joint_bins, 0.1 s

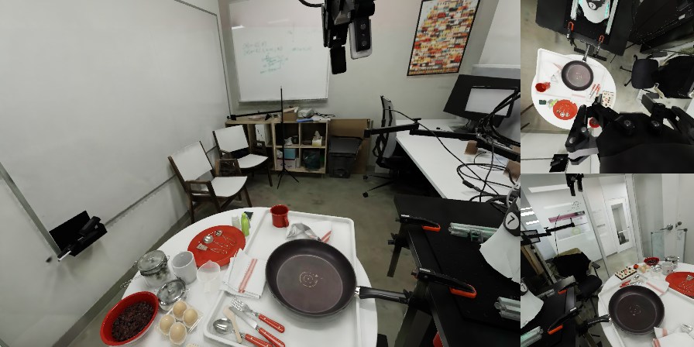R joints 10 -20 3 -118 12 91 -4, 396 148 703, -16 15 -97, -26 95 19, 88. Camera 400 492 712, 33 -83 -44, -94 -33 -8

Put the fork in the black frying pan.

127 130 129 119 127 140 129 139
